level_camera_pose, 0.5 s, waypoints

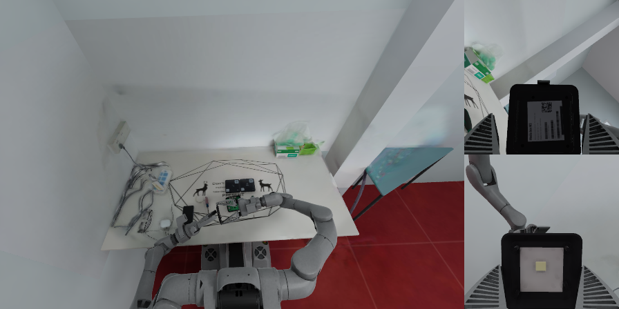R -91 1039 465, -97 7 -23, -23 -61 76, 105. L -122 1045 460, 87 -23 44, 9 -80 -60, 119. Camera 1258, -2 75 66, 100 2 0
R477760366403507477477439576105 L469761365587477544509420440119

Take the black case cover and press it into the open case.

R477760366403507477477439576090 L474759366587476544508421439120
